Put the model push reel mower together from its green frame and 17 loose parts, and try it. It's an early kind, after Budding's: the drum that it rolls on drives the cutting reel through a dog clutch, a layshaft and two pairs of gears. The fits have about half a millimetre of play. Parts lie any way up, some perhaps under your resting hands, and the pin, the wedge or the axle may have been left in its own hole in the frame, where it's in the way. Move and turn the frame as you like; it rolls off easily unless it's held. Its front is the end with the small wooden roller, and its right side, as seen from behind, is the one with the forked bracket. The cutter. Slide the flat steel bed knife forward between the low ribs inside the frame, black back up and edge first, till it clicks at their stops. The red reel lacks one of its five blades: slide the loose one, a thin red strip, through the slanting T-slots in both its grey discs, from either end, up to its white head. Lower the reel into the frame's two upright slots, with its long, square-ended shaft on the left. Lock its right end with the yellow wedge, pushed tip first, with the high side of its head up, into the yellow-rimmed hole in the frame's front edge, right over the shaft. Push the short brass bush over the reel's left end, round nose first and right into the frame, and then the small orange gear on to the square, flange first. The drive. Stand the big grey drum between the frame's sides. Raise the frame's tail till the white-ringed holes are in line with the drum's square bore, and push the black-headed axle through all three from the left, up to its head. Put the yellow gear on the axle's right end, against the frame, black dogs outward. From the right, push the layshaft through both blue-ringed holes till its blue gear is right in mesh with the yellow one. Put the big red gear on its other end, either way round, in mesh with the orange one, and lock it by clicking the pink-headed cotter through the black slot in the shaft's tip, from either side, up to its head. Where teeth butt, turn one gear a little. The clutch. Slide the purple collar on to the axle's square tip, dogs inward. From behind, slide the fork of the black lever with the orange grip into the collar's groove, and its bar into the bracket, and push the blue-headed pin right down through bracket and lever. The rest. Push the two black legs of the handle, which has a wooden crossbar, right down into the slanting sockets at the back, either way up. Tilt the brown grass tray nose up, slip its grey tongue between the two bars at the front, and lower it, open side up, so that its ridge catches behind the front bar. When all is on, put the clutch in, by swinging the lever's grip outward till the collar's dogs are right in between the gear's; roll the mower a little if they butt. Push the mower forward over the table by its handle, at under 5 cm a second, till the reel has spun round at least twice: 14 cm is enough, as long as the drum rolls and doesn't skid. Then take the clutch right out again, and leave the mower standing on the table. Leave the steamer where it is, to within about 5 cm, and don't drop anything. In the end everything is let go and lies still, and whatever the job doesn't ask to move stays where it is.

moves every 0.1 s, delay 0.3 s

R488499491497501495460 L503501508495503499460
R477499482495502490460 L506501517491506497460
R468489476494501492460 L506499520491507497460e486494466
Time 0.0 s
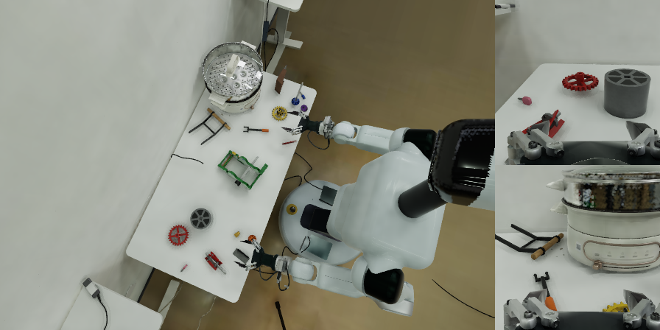C577 R543811383414536536540503592086e687758324 L486808223409535523525503597085e640761186

R467490476494501492472 L506498520490508498465e481493459
R466490477494501491484 L508501523489510497477
R466489476494501492493 L508501522491508497489
R465488477494502492500e459516532 L506499521491508498500e481498478
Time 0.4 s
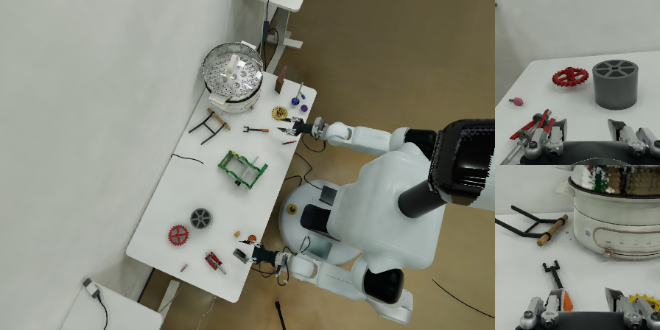C577 R535812376421551535543504590041e680763325 L487809229413541525533514593038e636760179

R465491476494502491500e457500577 L506499522491509498500e478498476
R466489479497499491500 L506498522491509498500
R468490481498499490500 L506498521491509498500
R467492480496500490500e433492551 L506498522491510498500
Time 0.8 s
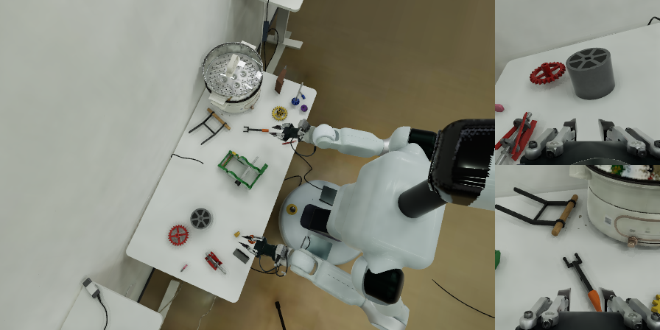C577 R522810365433567531549508587034e660769338 L491810238419550529546527584027e628759169

R466491481496500490500e432493537 L506498521492509499500
R466491484497502490500 L506498522492509499500
R465492481496502490500 L507500522491510498500
R465493476495501491500e434494503 L505498521492510498500
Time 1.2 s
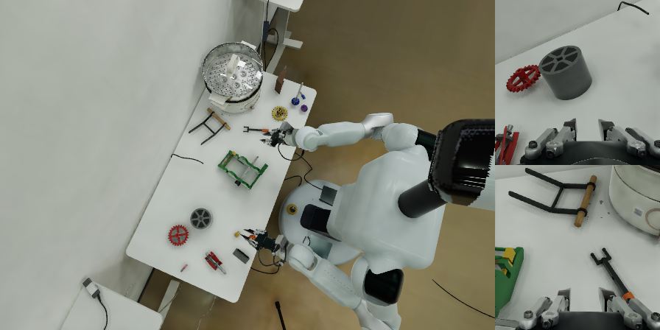C577 R512809357447580528552505586034e637767357 L494810246424557532558535574027e620760164

R466493479496502491500e433478515 L505498521493510499500
R466494478495503490500 L506498521492511499500
R468492484497502490500 L507501519493509497500e532525561
R468492493499502490500e434440524 L506500520492509497500e513520548
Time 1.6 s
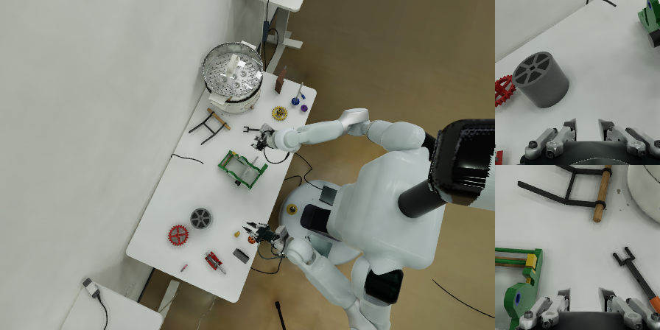C577 R502809348459588522555504584034e613761362 L496810253430562535567542561027e615763167

R467496492498503489500 L505498524491512499500
R476496494499502493500 L503497519495508499500
R483505496e477480498 L505498520495509499500e488509512
R488517498e485484500 L508500525492514498500
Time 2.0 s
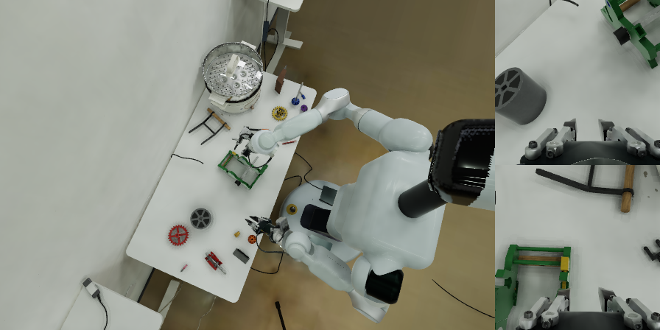C577 R489808340476596517559501581034e588743370 L500811262439569538578547541027e618771182

R494512502 L509499531491517498500
R498503501 L507500528491516499500e468511508
Re494484506 L508501529492517499500e471510512
Re493480508 L508501530492517499500
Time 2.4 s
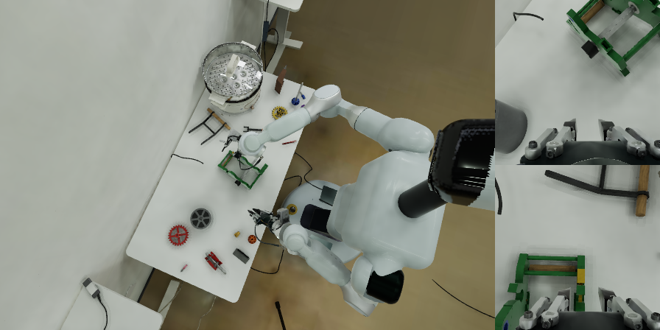C577 R485812339477596517559500581034e580736370 L503811272449576540586548519027e609775185

R499499506 L507500530493517499500
R500500502 L508500529493518499500e469507515
Re494481506 L507502528493518500500e472506519
Re492476508 L508502530494518499500
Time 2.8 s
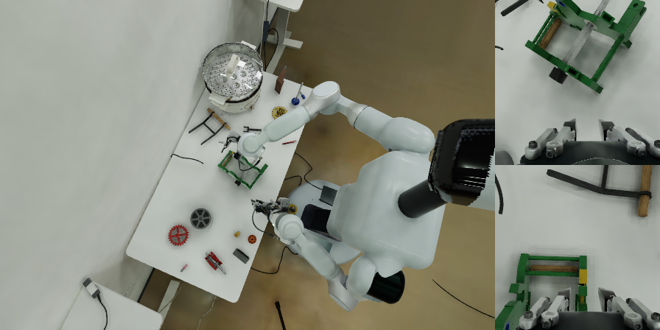C577 R485811339477596517559500581034e578732372 L507812284461582543588546491027e595778189

R500499505 L508503528494518499500
L506502527495518500500
R501502499 L504502516497511500500
Re493480504 L502503513498508500500e472495499
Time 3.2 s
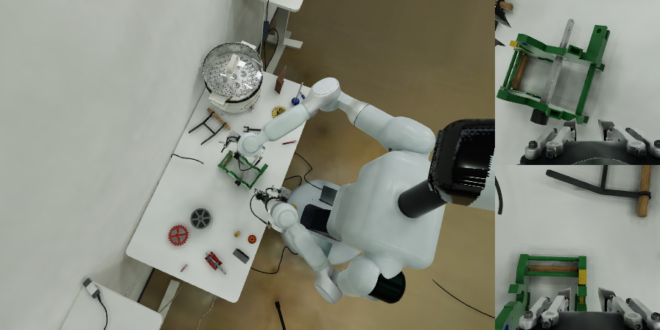C577 R485811339477596517559499581034e577728373 L511812296474586544583543464027e583779194

Re492478505 L505505515497511499500e467493498
R499498505 L501504514497510500500
L501503510498507500500
L501505507499503500500e483495498
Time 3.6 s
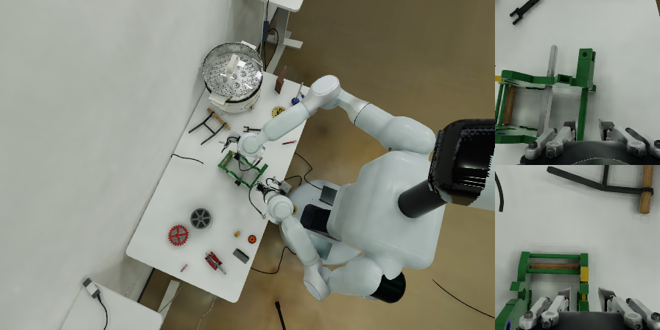C577 R485812339477596517559499581034e576725374 L513814303481587545577542451027e573778196

Re494484502 L500506506e484494495
Re493482502 L498508502
R499498503 L499507503499501500500
L499507504
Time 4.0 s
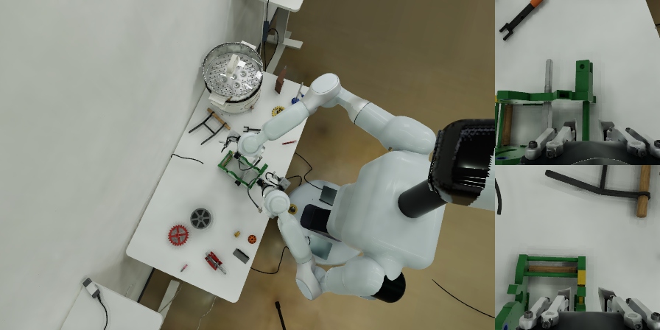C577 R485812338477596516559500581034e576723374 L513815306483588545574541447027e567777196

L499506506
L500505504e491497498
Re496489501 L500502502e491496496
Re496491500 L498501498
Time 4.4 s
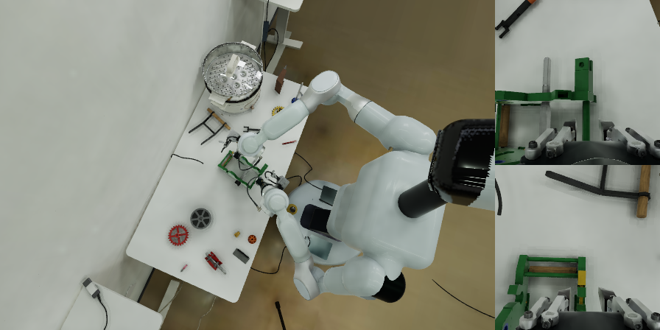C577 R485812339477596517559499581034e575719375 L513818308484588544574541446027e565776196

R499498502
hold
hold
hold
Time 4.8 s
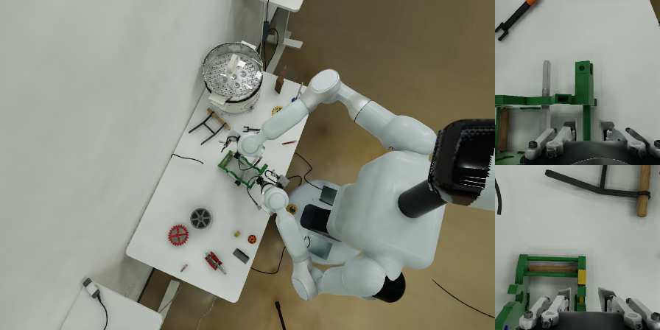C577 R485812339477596517559500581034e574717375 L513818308484588545574541446027e563775196

hold
hold
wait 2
R494508502500501499500 L498508504
R489514504 L497514507499500501500
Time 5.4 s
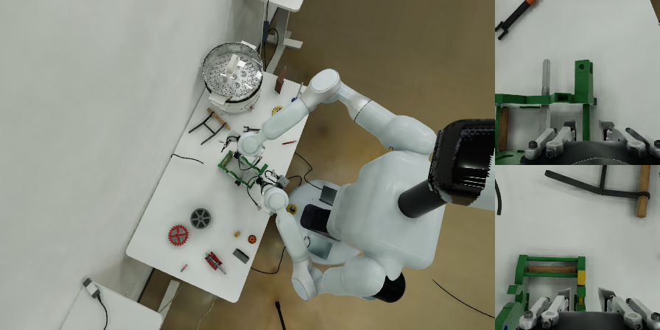C577 R484812339477596517559500581034e573718374 L513819308484588544574541446027e563776196

R491514502499501499500 L499513507
R495514501 L500510507
R497513501 L498509506
R499512501 L499508505e495499503
R499510501 L500506504e494498502
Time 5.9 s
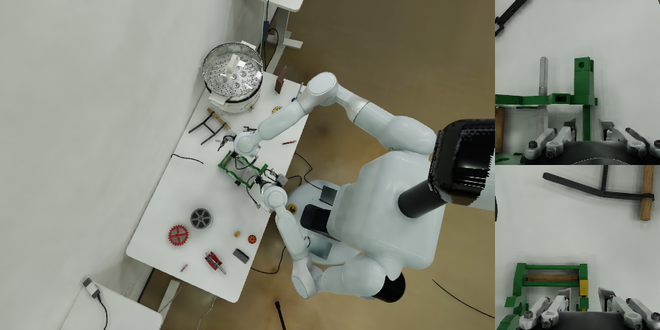C577 R481817341478596517560500580034e572719372 L511824310483588543574541446027e563776197

R500507500 L500505502
R500506499 L500505502
R499507500 L500505503
R499509501 L500505504
